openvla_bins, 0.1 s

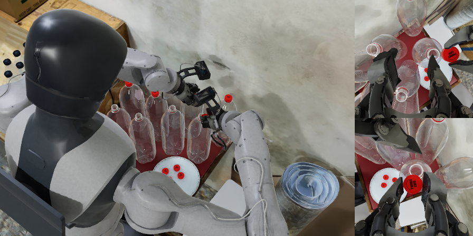R 102 -5 1221, -43 -13 90, 82 -47 32, 29. L 68 -70 1232, 58 29 77, 31 79 -53, 43. Camera 1356, 0 -57 -82

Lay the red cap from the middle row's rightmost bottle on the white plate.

125 138 130 128 132 131 0 136 123 133 131 143 132 93
